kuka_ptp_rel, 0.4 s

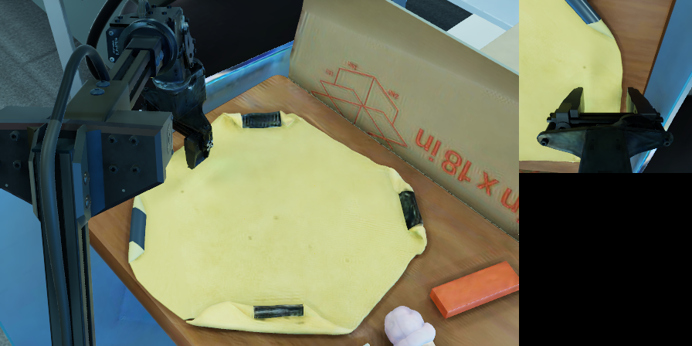R joints 46 28 -8 0 68 37, 280 281 41, 0 0 -100, -15 99 0, 51. Camera 10 -160 570, 44 49 -75, 75 -66 0

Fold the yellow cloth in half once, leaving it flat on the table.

PTP_REL {A1 0.24, A2 2.15, A3 0.03, A4 -0.16, A5 -2.11, A6 0.29}
GRIP(50.6)
